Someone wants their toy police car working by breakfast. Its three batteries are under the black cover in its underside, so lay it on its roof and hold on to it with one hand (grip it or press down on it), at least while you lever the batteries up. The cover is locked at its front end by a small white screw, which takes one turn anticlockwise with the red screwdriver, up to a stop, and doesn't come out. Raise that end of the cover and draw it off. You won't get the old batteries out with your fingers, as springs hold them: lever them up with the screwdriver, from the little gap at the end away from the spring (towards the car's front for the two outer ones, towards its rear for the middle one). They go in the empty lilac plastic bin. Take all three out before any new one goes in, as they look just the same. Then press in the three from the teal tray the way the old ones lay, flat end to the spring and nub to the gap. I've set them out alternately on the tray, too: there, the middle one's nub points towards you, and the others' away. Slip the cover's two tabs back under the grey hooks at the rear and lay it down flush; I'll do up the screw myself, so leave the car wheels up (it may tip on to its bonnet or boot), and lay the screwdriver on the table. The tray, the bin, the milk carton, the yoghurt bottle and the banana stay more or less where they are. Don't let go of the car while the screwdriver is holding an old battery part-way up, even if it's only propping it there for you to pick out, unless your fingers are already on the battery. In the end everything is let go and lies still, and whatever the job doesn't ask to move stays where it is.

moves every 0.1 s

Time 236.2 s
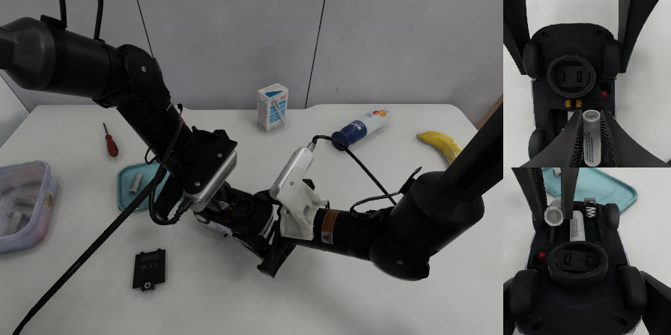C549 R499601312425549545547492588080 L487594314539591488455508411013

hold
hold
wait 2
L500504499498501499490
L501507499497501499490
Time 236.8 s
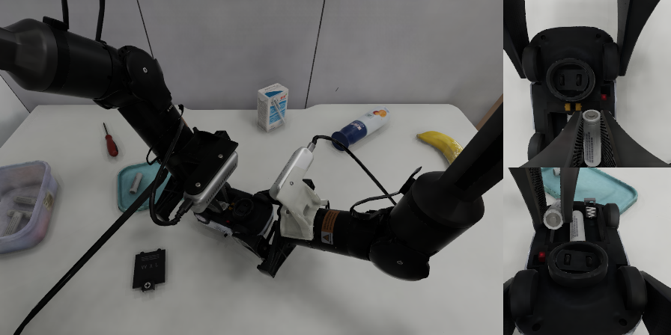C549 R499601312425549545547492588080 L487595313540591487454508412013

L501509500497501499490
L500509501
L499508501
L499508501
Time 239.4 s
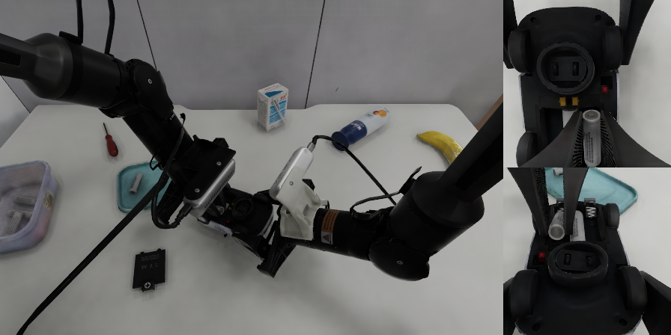C549 R499601312425549545547492588080 L486599314538591486453506412013

L493503504
L493503504
L494503504
L495502503
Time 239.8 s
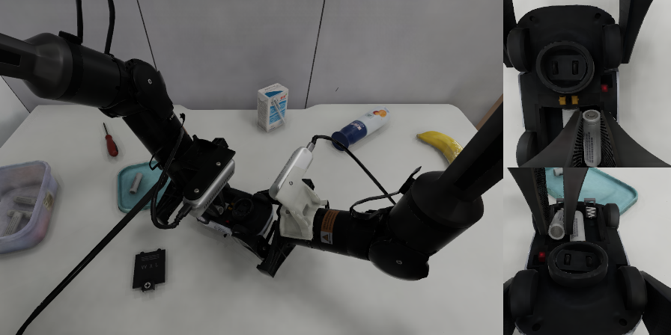C549 R499601312425549544547492588080 L486599315538592487453506412013

L495502502
L495502502
L496502502
L496502502
L496502502
L496502502
L496502502
L496502502
L496502502
L496502502
L496502502
L496504502502500504490
L497506502504499508490
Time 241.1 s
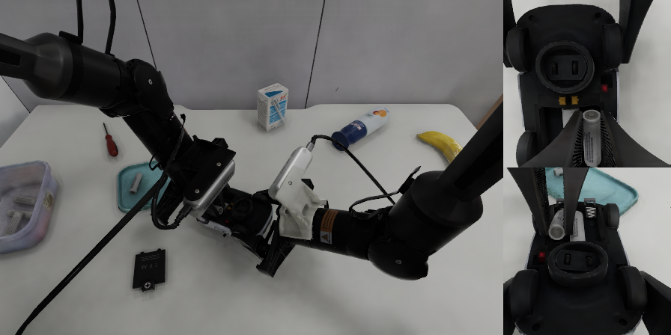C549 R498601312425549544547492588080 L485599315536592488453506412013

L497507503505499511490
L497508503506499512490
L496507503504499508490
L496506503502500505490
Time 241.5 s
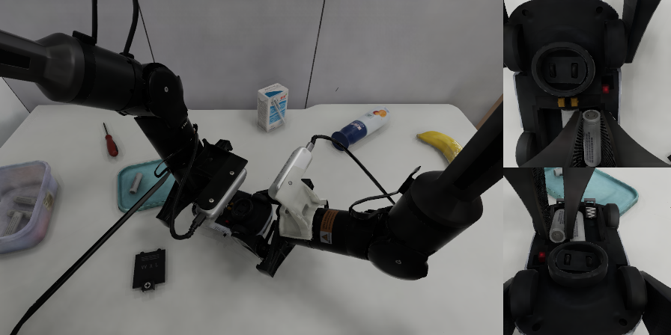C549 R498601312425549544547492588080 L485600315527596493453506412013

L499505502
L501505500
L503504499
L505504498
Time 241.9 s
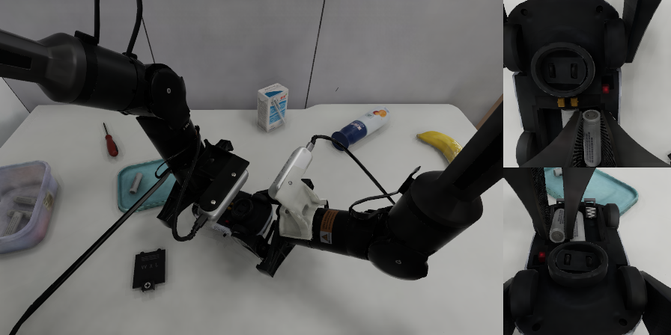C549 R498601312425549544547492588080 L485600315526596494453506412013

L504504498
L504504498
L504504498
L504504498
L504504498
L504504498
L504504498
L504504498
L504504498
L504504498
L504504498
L504504498
L504504498
L506504497
L508503496
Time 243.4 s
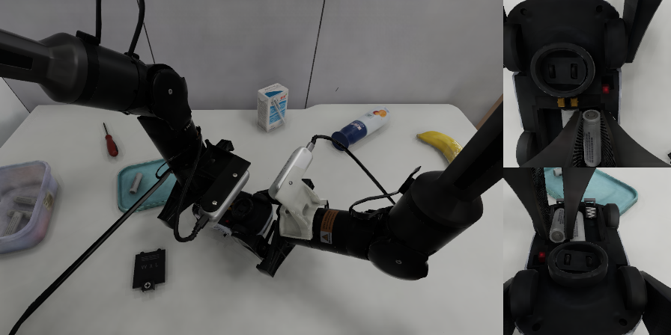C549 R499601312425549545547492588080 L486600315525597494453507412013

L507503496
L507503496
L506503496
L506503496
L506503496
L506503496
L505503497
L505503497
L505503497
L505503497
L505503497
L505503497
L505503497
L505503497
L505503497
L505503497
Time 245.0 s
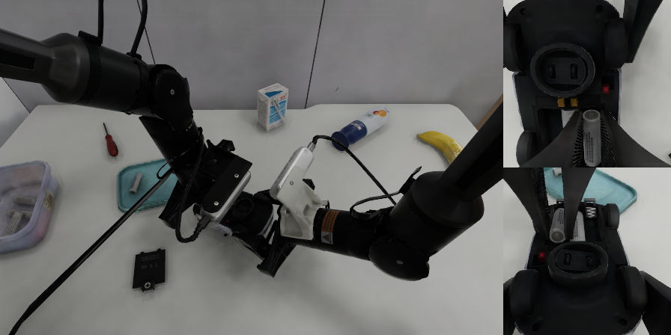C549 R499601312425549545547492588080 L486600315524597494453507412013

L505503497499500499514
L505503497499500499507
L505503497
L503503494
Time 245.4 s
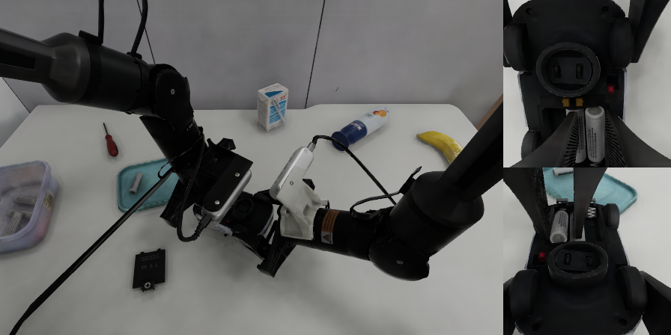C549 R499601312425549545547492588080 L486600316525597495453508412020

L503503495
L503503495
L503503495
L502499495
L501494495
L498491497500500503500
L495488500502499506500
L496488499501499505500
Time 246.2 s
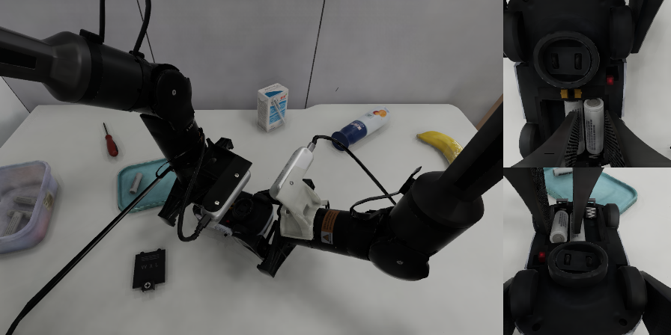C549 R499601312425549545547492588080 L484600316520598497454507412020

L501488497
L503489495
L505489494
L505489494
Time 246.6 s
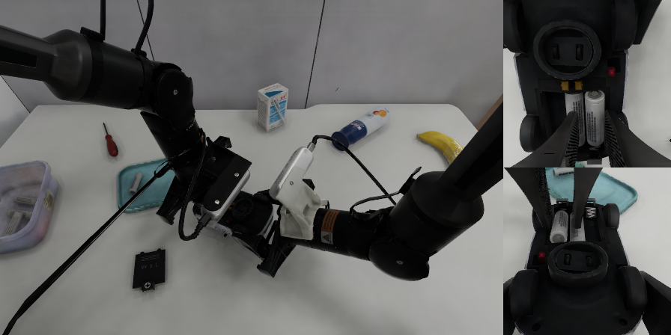C549 R499601312425549545547492588080 L483600317518598498454507412019

L505489494
L505490494
L505492496
L504494498
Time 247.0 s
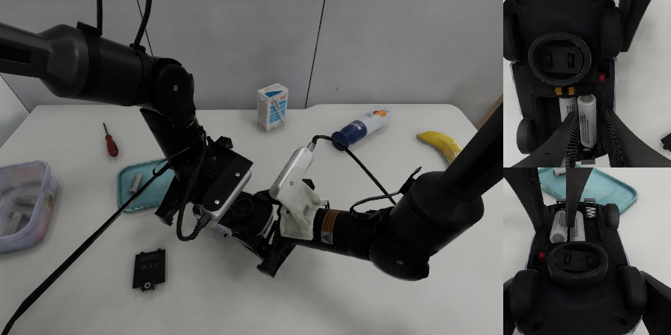C549 R499601312425549545547492588080 L484598315518598496453505412019

L503496502
L502497503
L502499503
L501499503
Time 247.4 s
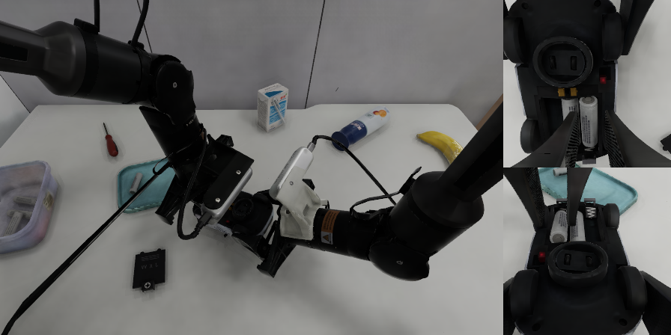C549 R499601312425549545547492588080 L484597315519598496453505412019

L501500502
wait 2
L500500501501500500488
L500500501500500500488
L500500500500500500495
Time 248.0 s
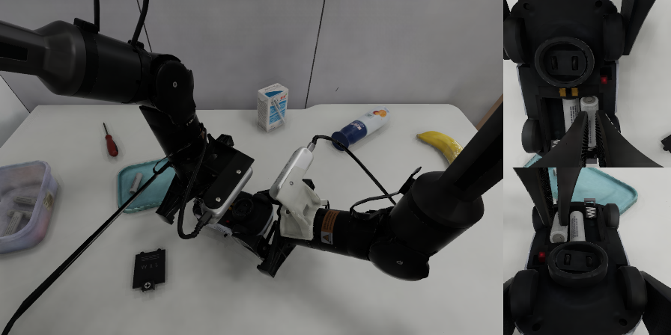C549 R499601312425549545547492588080 L485597315519598496453505412005

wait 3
L501504502
L502508503501500499500
L501511502
L500513500
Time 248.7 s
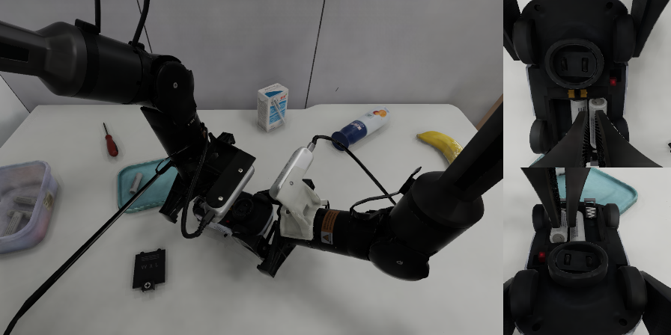C549 R499601312425549545547492588080 L486598316521598498454508411005

L498516496
L496517495
L496514495
L496513494
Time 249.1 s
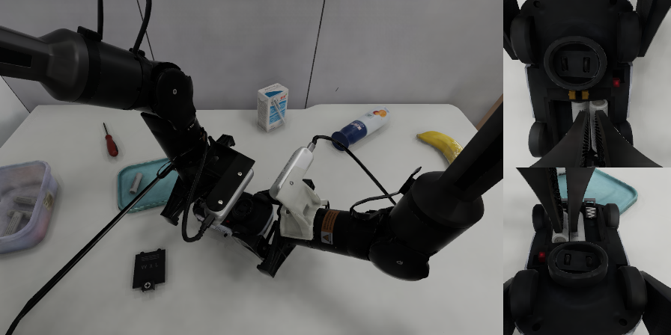C549 R499601312425549545547492588080 L486599317522598500454510411005

L494513495498501502500
L491514496497501502500
L489514497497501502500
L487515498497501502500
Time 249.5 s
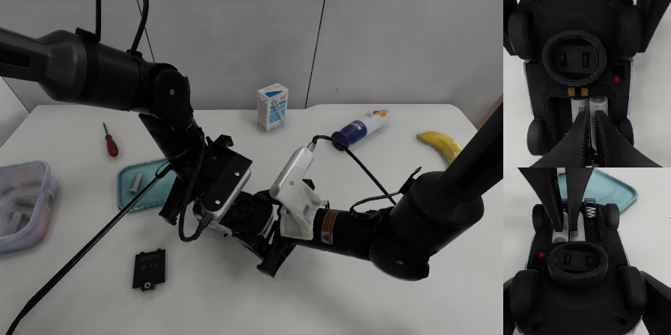C549 R499601312425549545547492588080 L485600317522598499454510412005

L487515498498501503500
L488515498498501503500
L492516496497500503500
L496518495497501503500
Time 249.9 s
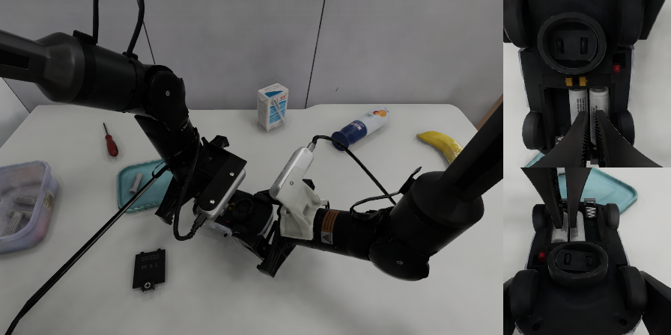C549 R499601312425549545547492588080 L483601318522598499455510411005

L497516495498501502500
L497515495498501502500
L497515495498501503500
L497515495497501503500
L497515495497501502500
L497515495498501502500
L497513495498501502500
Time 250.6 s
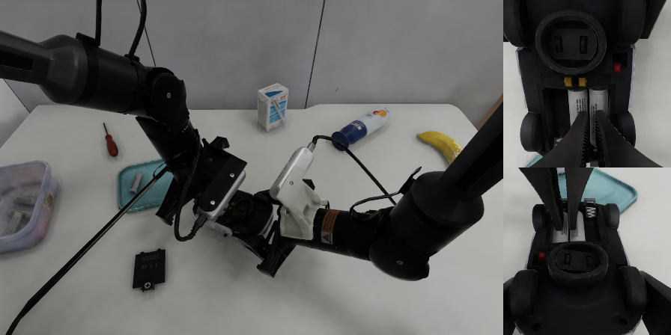C549 R499601312425549545547492588080 L483601318522598499454510411005

L497512495498501502500
L497512495498501502500
L497512495498501502500
L497512495498501502500
L497512495498501502500
L497512495498501502500
L497512495498501502500
L497512495498501502500
L497512495498501502500
L497515494498501502500
L497518493498501502500
L497517493498501502500
L497517493498501502500
L497517493498501502500
L497517493498501502500
L497517493498501502500
L497517493497501502500
L497517493497501502500
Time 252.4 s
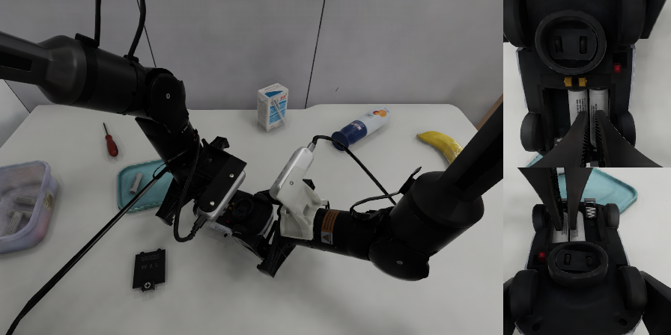C549 R499601312425549545547492588080 L483601318522598500454510412005

L497517493497501503500
L497517493497500503500
L497517493497500503500
L497517493497500503500
L497517493497500503500
L497517493497500503500
L499506493497500502500
L501494492497500502500
L502485492497499503500
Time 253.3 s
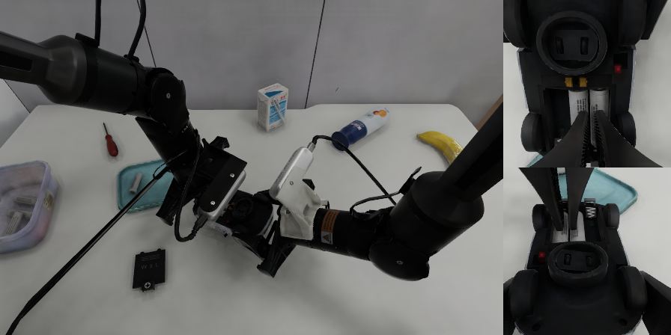C549 R499601312425549545547491588080 L484601318522598499455509411005

L503477494497498503500
L493476501496488503500
L484477508496479504500
L475482514494469505500
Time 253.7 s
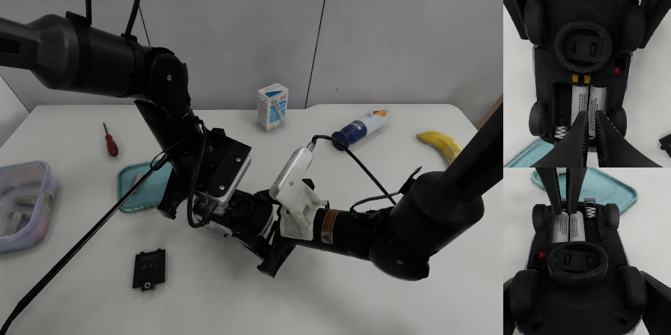C549 R499601312425549545546491588080 L482596318519598498468504405005

L469486518493464506500
L465489521493462507508
L464492522494461507508
L463495522494461507512
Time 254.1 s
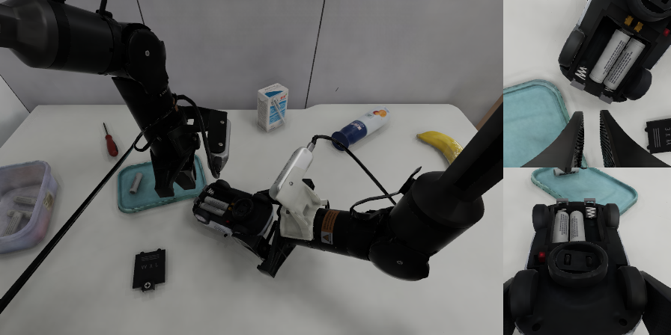C549 R499601312425549545547491588080 L472593325514599498511497401014

L463499522493461507508
L463503521493461507512
L463505521493461507509
L463506520493461507511
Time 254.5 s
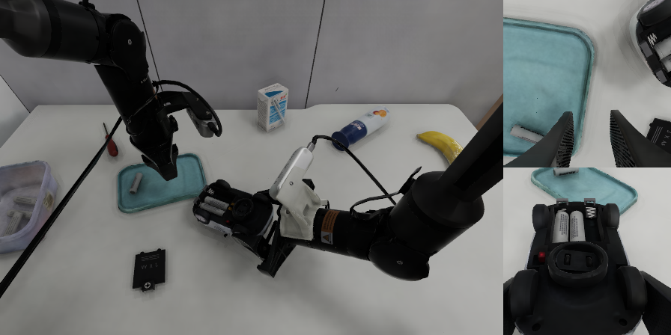C549 R499601312425549545547491588080 L461595333508600497553493415029

L464507520494461507507
L465508519494461507500
L465509519494461507500
L466510518494461507500
